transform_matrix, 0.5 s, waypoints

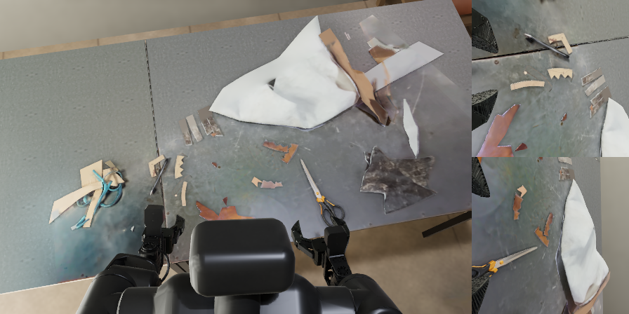R 278 -231 151, 82 10 -56, 12 -99 0, 95. L 292 207 98, 66 -3 -75, -7 -100 -2, 51. Camera 1 2 1297, 38 -1 -93, -1 -100 0
right matrix: 0.553 0.124 0.824 0.278 0.068 -0.992 0.104 -0.231 0.831 -0.001 -0.557 0.151; gripper: 0.095
left matrix: 0.752 -0.069 0.655 0.292 -0.065 -0.997 -0.032 0.207 0.656 -0.018 -0.755 0.098; gripper: 0.051

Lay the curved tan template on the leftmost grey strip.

left matrix: 0.907 0.092 0.412 0.359 0.082 -0.996 0.041 0.177 0.414 -0.003 -0.910 0.042; gripper: 0.029
